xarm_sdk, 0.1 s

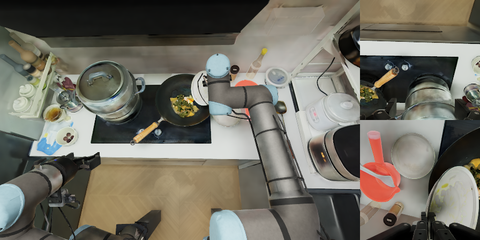R 721 -184 267, 35 -17 -92, -7 98 -20, 6. L 376 337 397, 48 1 -88, 3 100 2, 88. Camera 268 -17 1007, 35 2 -94, -3 -100 -4
right.set_servo_cartesian([720.7, -183.5, 267.5, -167.6, 19.3, -171.9])
right.set_gripper_position(54)
left.set_servo_cartesian([376.1, 337.0, 397.1, 178.6, 28.3, 177.8])
left.set_gripper_position(850)

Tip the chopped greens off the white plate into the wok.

right.set_servo_cartesian([688.1, -254.5, 252.6, -186.7, 13.4, -188.3])
right.set_gripper_position(0)
